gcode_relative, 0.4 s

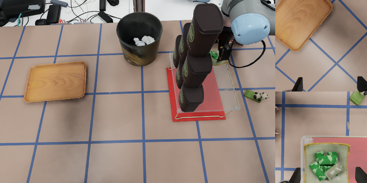R 641 -316 194, 2 -14 -99, -100 -2 -1, 88. L 424 472 336, 0 0 -100, -72 -69 1, 87. Camera 183 1 804, 42 3 -91, -1 -100 -4

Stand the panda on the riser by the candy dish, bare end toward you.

T1 G91 G1 X-18.6 Y-60.3 Z14.7 A1.8 B1.9 C12.0 S87.6
T2 G91 G1 X0.0 Y0.0 Z0.0 A0.0 B0.0 C0.0 S87.2
